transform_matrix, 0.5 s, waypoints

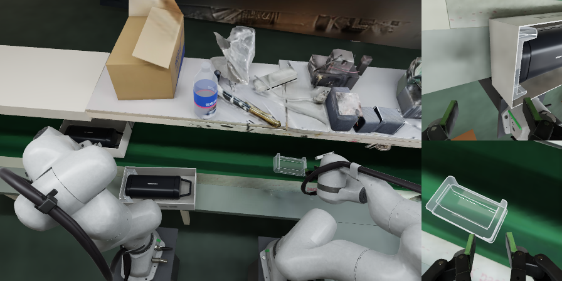R 393 -449 101, 62 24 -75, 41 -91 5, 47. L 227 510 135, -13 -43 -89, 5 -90 42, 91. Camera -182 6 1225, 52 4 -85, 9 -100 1
right matrix: 0.667 0.413 0.620 0.393 0.342 -0.909 0.238 -0.449 0.662 0.053 -0.748 0.101; gripper: 0.047
left matrix: 0.990 0.054 -0.130 0.227 -0.007 -0.904 -0.427 0.510 -0.141 0.424 -0.895 0.135; gripper: 0.091

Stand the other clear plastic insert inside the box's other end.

right matrix: 0.643 0.421 0.639 0.395 0.367 -0.903 0.225 -0.447 0.672 0.090 -0.735 0.078
left matrix: 0.990 0.052 -0.134 0.227 -0.011 -0.904 -0.428 0.510 -0.143 0.425 -0.894 0.135
